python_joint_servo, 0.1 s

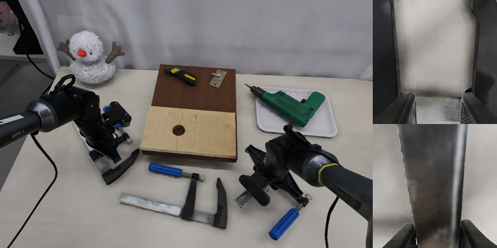R joints 19 106 -58 -13 44 -107, 320 -231 50, 10 -13 -99, 71 70 -2, 26. L joints -14 112 -73 0 57 30, 347 218 70, -2 1 -100, -68 -74 1, 29. Camera 90 -34 664, 53 6 -85, 11 -99 0
right.servo_j([0.323, 1.849, -1.009, -0.222, 0.760, -1.862])
right.gripper.move(0.026)
left.servo_j([-0.245, 1.956, -1.266, 0.002, 0.988, 0.516])
left.gripper.move(0.029)

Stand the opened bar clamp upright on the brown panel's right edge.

right.servo_j([0.237, 1.877, -1.178, -0.032, 0.945, -1.881])
right.gripper.move(0.000)
left.gripper.move(0.028)
